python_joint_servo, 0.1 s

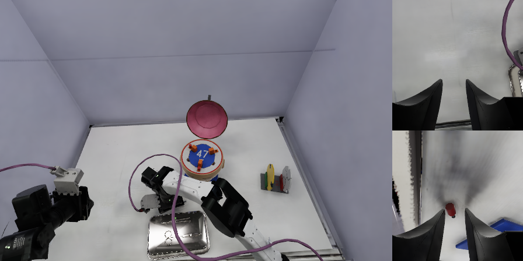R joints 54 133 108 -62 1 -54, 278 30 22, 1 2 -100, 95 32 1, 28. L joints 14 40 50 -50 14 13, 216 325 218, 77 -7 -64, -9 -100 -1, 35. Camera -46 -53 878, 65 -1 -76, -4 -100 -2
right.servo_j([0.936, 2.330, 1.877, -1.086, 0.013, -0.949])
right.gripper.move(0.028)
left.servo_j([0.244, 0.706, 0.876, -0.871, 0.248, 0.227])
left.gripper.move(0.035)

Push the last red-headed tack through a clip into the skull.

right.servo_j([0.950, 2.333, 1.839, -1.062, 0.020, -0.956])
left.gripper.move(0.036)
